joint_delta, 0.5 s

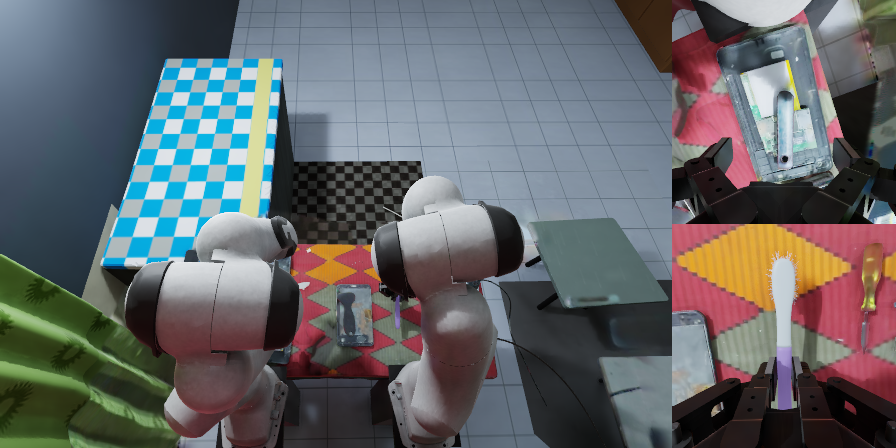R joints 57 17 -56 -154 -142 202 106, 250 -182 50, -1 -2 -100, -6 -100 2, 13. L joints -128 14 125 -165 152 205 0, 179 185 96, 0 0 -100, 37 93 0, 85. Camera -118 20 1156, 49 -2 -87, -1 -100 1

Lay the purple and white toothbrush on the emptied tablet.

R709484473500477509674488 L500500500500500500500501
